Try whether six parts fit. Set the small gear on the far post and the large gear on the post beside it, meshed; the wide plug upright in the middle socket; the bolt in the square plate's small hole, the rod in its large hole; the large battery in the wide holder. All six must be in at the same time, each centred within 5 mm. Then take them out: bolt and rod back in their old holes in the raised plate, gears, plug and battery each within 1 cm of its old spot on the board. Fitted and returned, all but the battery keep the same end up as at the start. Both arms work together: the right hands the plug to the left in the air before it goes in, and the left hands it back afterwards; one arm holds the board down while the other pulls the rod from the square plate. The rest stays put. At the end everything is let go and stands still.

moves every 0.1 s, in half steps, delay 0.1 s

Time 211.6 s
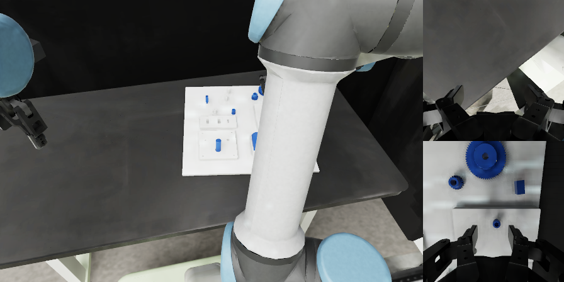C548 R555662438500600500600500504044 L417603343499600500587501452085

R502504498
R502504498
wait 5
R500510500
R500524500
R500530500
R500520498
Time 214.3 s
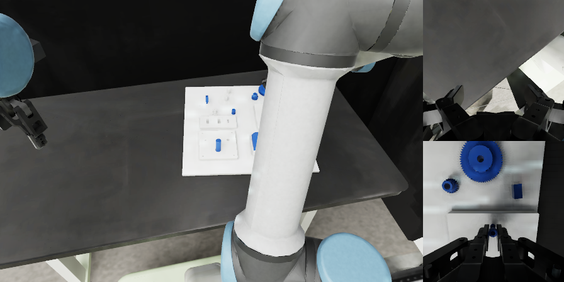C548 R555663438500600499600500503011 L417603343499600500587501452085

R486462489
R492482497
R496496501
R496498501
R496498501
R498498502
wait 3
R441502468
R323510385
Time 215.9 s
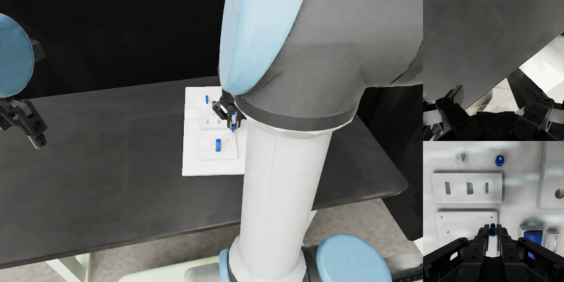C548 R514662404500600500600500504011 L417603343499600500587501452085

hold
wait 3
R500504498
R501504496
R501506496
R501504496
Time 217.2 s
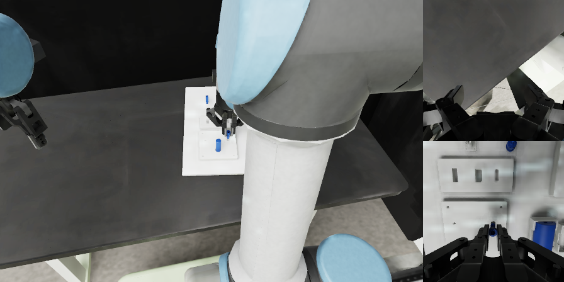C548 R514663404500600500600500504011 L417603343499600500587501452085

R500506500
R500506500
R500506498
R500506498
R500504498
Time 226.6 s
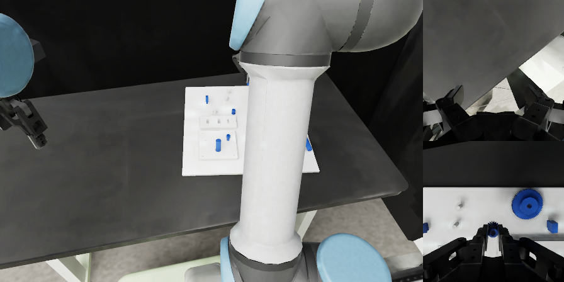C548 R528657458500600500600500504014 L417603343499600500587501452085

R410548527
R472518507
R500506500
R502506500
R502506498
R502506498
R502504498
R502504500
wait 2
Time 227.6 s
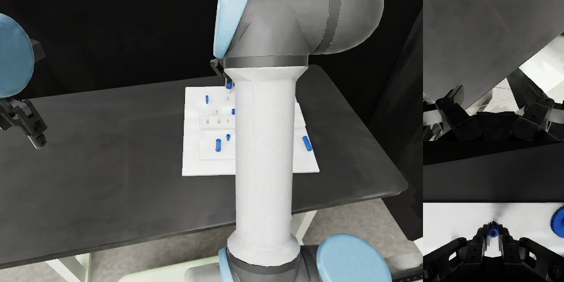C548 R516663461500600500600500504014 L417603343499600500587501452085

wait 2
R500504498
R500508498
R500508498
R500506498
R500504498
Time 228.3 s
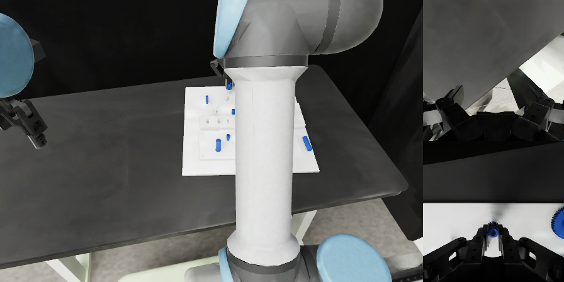C548 R516663461500600500600500504014 L417603343499600500587501452085

R500504498
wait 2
R500504498
hold
R500504500
hold
R500504500
hold
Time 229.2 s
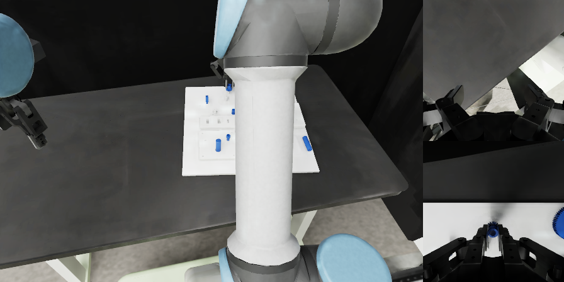C548 R516664461500600500600500504014 L417603343499600500587501452085

R500504500
R500506500
R500508500
R500506500
R500506500
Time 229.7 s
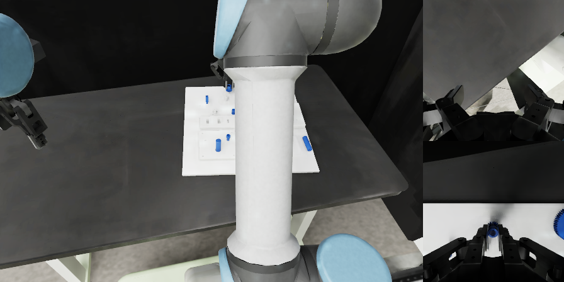C548 R516666461500600500600500504014 L417603343499600500587501452085

R500506500
R500506500
R500506500
R500506500
R500506500
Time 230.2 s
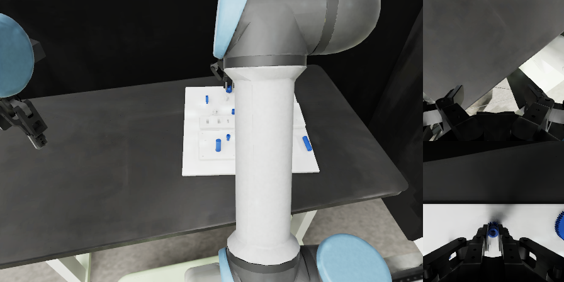C548 R516667461500600500600500504014 L417603343499600500587501452085

R500506498
R500506498
R500506498
R500504500
R500504500
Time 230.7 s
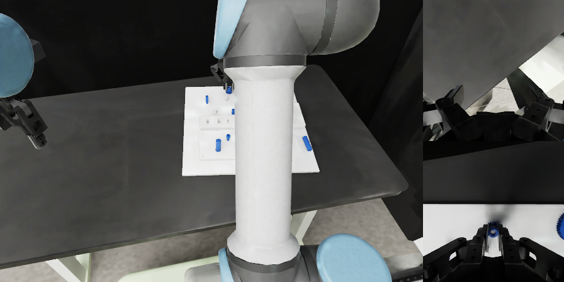C548 R516668461500600500600500504014 L417603343499600500587501452085

R500504500
hold
hold
hold
hold
R500500500500500500532
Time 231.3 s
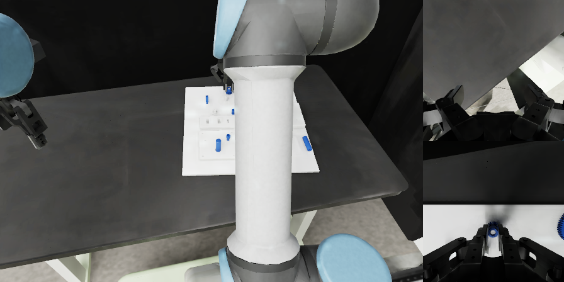C548 R516668461500600500600500504014 L417603343499600500587501452085

R500500500500500500532
R500500500500500500532
R500500500500500500520
R500492500500500500507
R500484500
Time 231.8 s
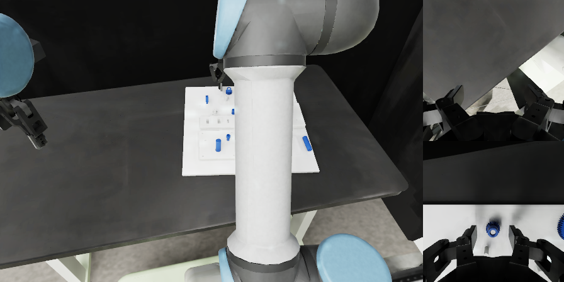C548 R516668461500600500600500504046 L417603343499600500587501452085

R506472501
R513464504
R511470504
R505482505
R499490504
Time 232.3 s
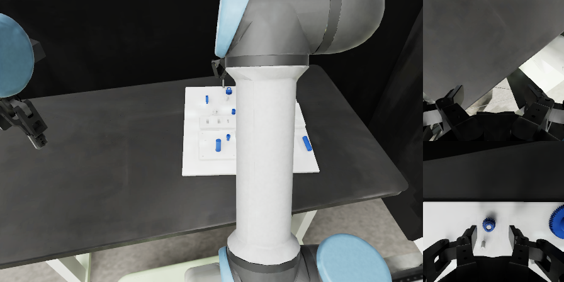C548 R518664461500600499600500504046 L417603343499600500587501452085

R499490504
R499490504
R499490504
R500492502
R500494502
R500496500
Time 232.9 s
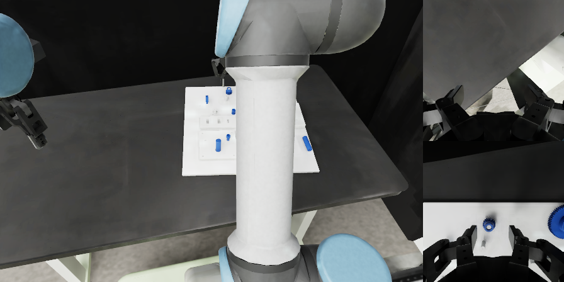C548 R518663461500600500600500504046 L417603343499600500587501452085

hold
hold
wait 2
R567506509
R692514518
R743516517
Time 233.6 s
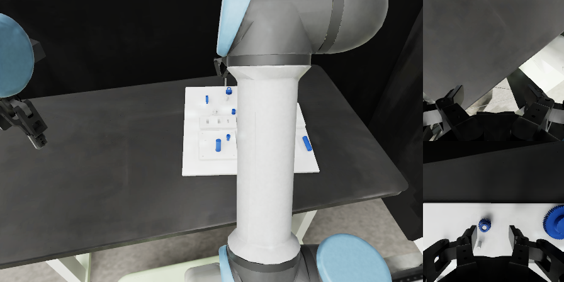C548 R530664463500600500600500504046 L417603343499600500587501452085

R661510505
R549504498
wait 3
R498508500
R498522498
R498528498
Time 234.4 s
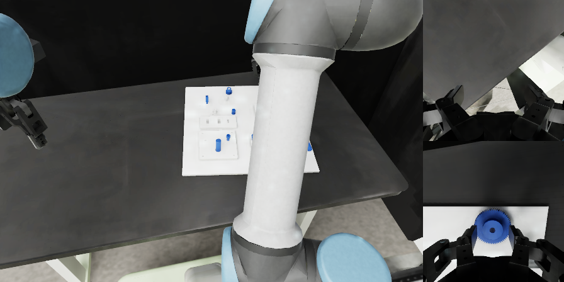C548 R550666464500600500600500504046 L417603343499600500587501452085

R499522496
R498510498
R498506498
R498506498
R498506498
R498506500
R500504500
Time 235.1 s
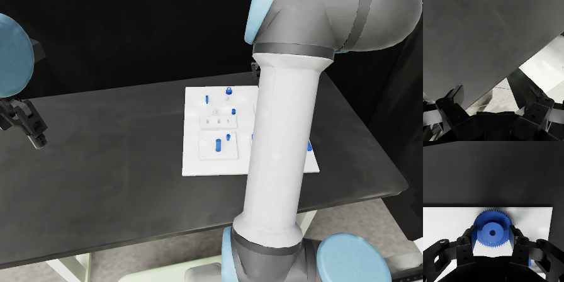C548 R550668463500600500600500503046 L417603343499600500587501452085

hold
hold
hold
R500500500500500500460
R500500500500500500460
R500500500500500500460
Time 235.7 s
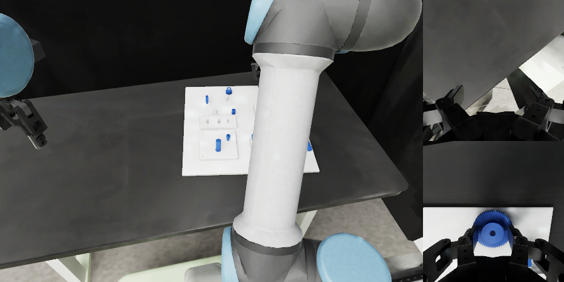C548 R550669463500600500600500504031 L417603343499600500587501452085

R500500500500500500469
R500494500500500500469
R500490502500500500469
R483458495
R465428490
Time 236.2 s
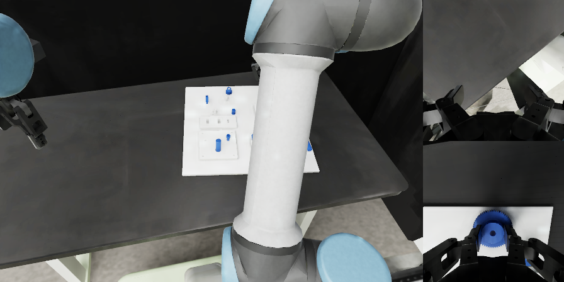C548 R550667463500600499600500503031 L417603343499600500587501452085

R469436491
R486468498
R499492504
R501492504
R500492502
R500494502
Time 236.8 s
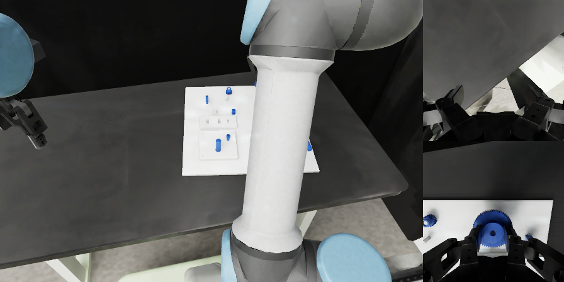C548 R546660462500600499600500504031 L417603343499600500587501452085

R500494502
hold
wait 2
R432506484
R307522443
R260528421
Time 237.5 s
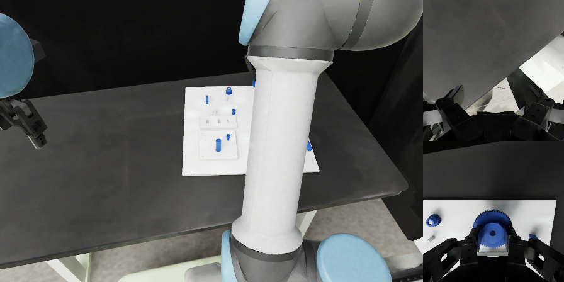C548 R534661459500600500600500503031 L417603343499600500587501452085

R344520441
R453506480
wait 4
R500504498
R501506496
R500506498
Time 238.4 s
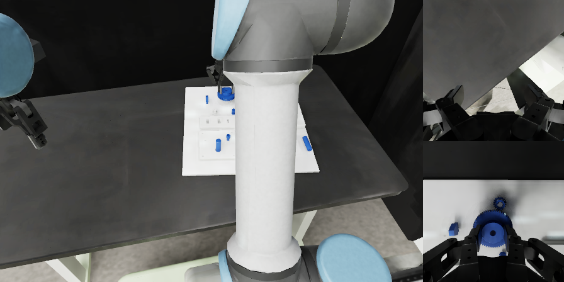C548 R514663452500600500600500504031 L417603343499600500587501452085

R500504498
R502504500
R502504500
R500504500
R500506500
R502506500
R500506500
R500504498
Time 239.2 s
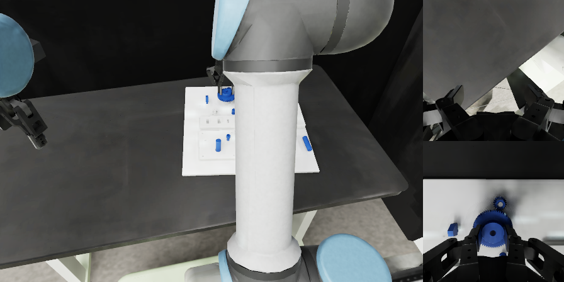C548 R514664451500600500600500504031 L417603343499600500587501452085

R500506498
R500506500
R500504500
R500506500
R500506500
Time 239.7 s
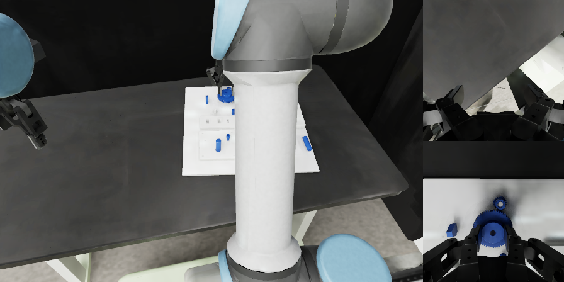C548 R514665451500600500600500504031 L417603343499600500587501452085

R500508500
R500506500
R500508500
R500506500
R500508500
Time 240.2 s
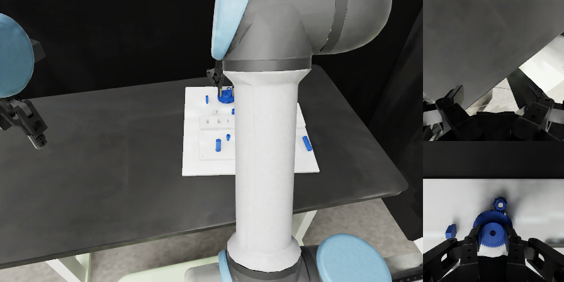C548 R514666451500600500600500504031 L417603343499600500587501452085

R500508500
R500506500
R500506498
R500506498
R500508500
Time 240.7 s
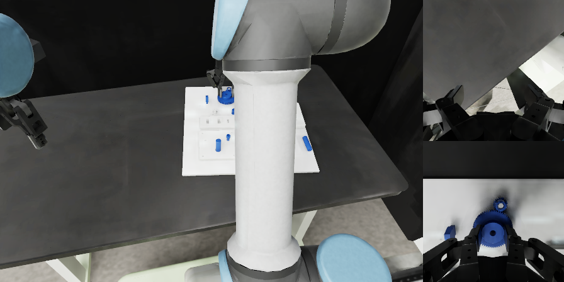C548 R514667451500600500600500504031 L417603343499600500587501452085

R500508500
R500506500
R500504500
R500504500
R500504500
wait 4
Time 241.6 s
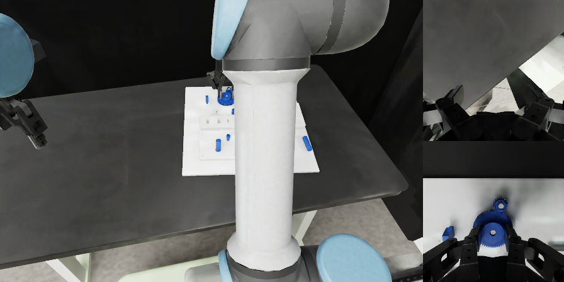C548 R514668451500600500600500504031 L417603343499600500587501452085

hold
R500500500500500500515
R500500500500500500515
R500500500500500500515
R500500500500500500508
R500492500
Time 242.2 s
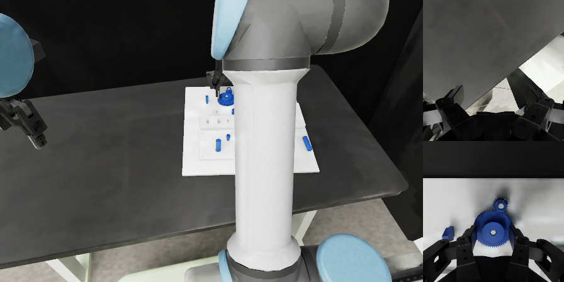C548 R514668451500600500600500504046 L417603343499600500587501452085

R500484500
R510448500
R518416501
R526392502
R524392504
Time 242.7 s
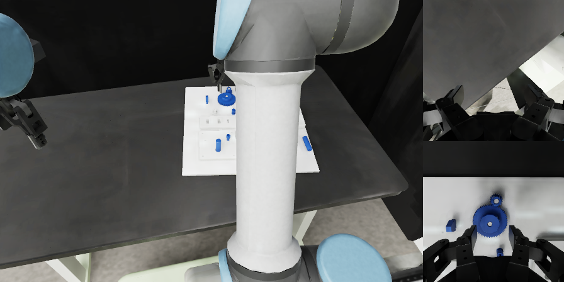C548 R516657451500600499600500504046 L417603343499600500587501452085

R517428505
R508462503
R502490502
R502490502
R502492502
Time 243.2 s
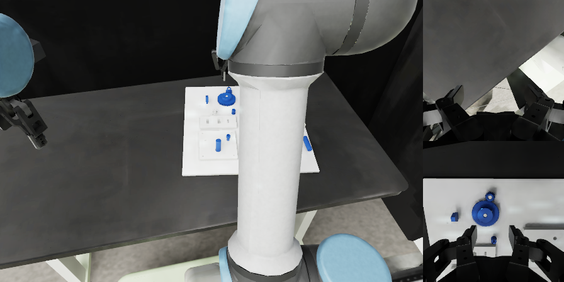C548 R518649451500600499600500504046 L417603343499600500587501452085

R502492502
R502494502
R500496502
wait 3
R504502503
R517510507506500503500
R534520514511500506500
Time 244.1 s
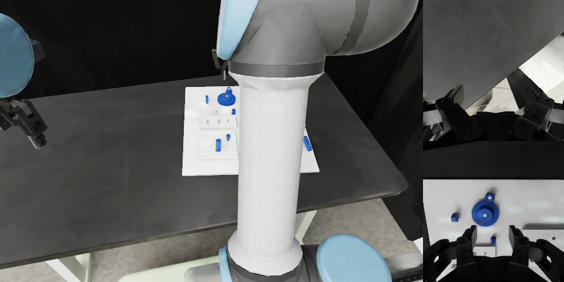C548 R519649452500600501600500504046 L417603343499600500587501452085

R554532517517498509500
R568540520519498509500
R581544516525498508500
R589544511527498507500
R595540504532496505500
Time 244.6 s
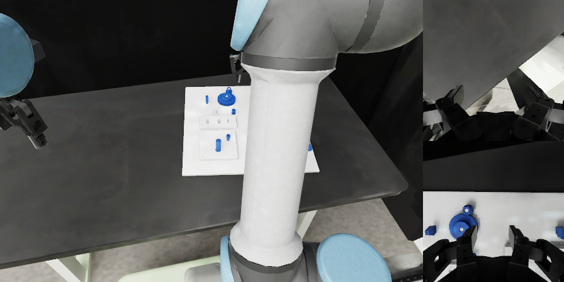C548 R537657456493598520600506506046 L417603343499600500587501452085

R598534496532496503500
R595528488532496501500
R589520481531496499500
R579514477529494497500
R567508473527496496500
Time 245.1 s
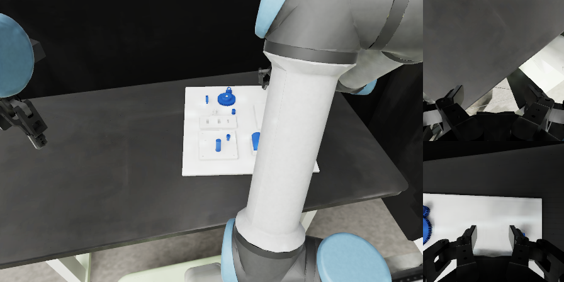C548 R557662453492590544599504511046 L417603343499600500587501452085

R555506473523496496500
R541502474517498495500
R525502484509498495500
R510502491
R501504496
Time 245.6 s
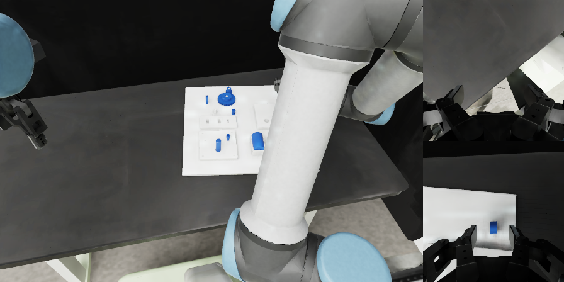C548 R564662450494585552599500513046 L417603343499600500587501452085

R499504496
R499504496
hold
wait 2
R500514500500498500500
R502542500500494500500
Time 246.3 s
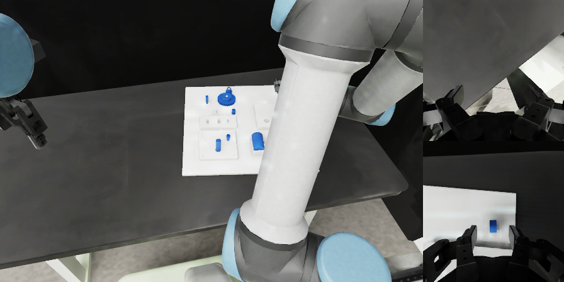C548 R564662450493585552599500513046 L417603343499600500587501452085

R502554498500492500500
R502538498
R500514498
hold
hold
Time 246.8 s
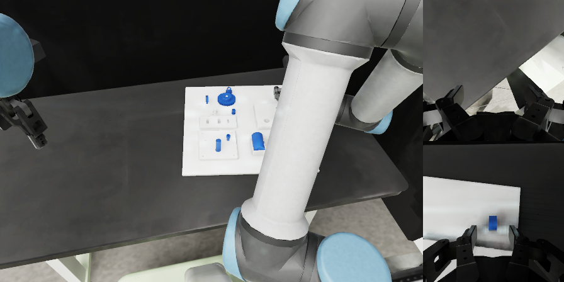C548 R564669450492585552599500516046 L417603343499600500587501452085

hold
R500502500500500502460
R500502500500500500460
R500500500500500500460
R500500500500500500473
R498500500500500500488
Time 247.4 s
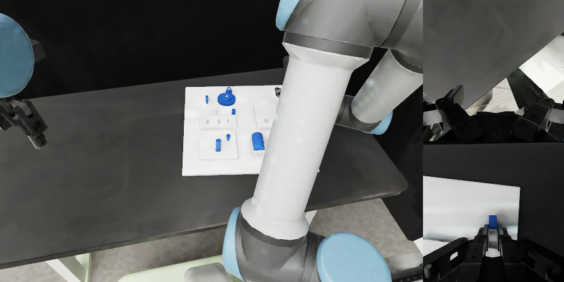C548 R564669450491585552599500516011 L417603343499600500587501452085

R500498500500500500489
R500494500500500500489
R500488500
R489468494
R480448484
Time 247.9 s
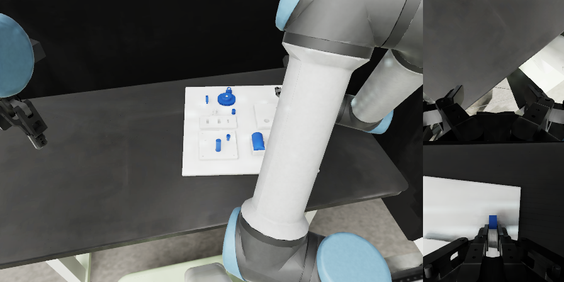C548 R563666449491585552599500516011 L417603343499600500587501452085

R482458487
R491480494
hold
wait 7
R485492491500492500490
R443478464498472500490
